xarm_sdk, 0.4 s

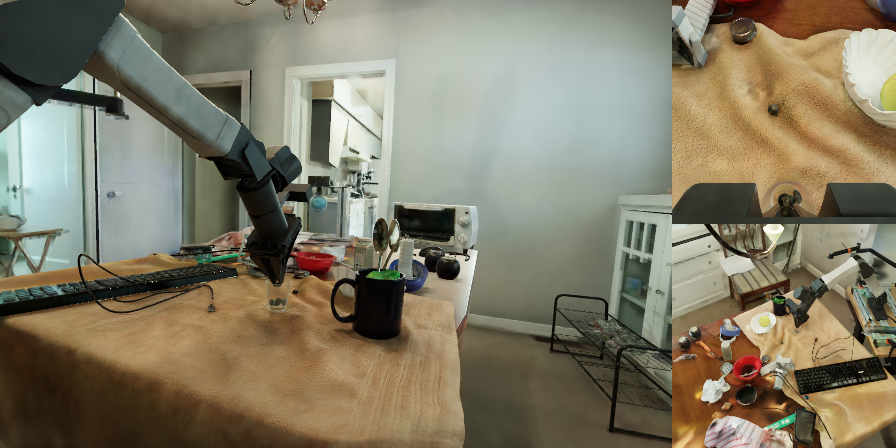R 514 147 69, 55 29 -79, 47 -88 0, 11. Camera 177 -388 235, 67 74 -9, 74 -67 5
arm.set_servo_cartesian([514.0, 147.1, 68.9, -179.8, -38.2, 27.7])
arm.set_gripper_position(126)

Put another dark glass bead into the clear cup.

arm.set_servo_cartesian([514.3, 147.9, 99.9, -181.2, -41.3, 28.1])
arm.set_gripper_position(250)
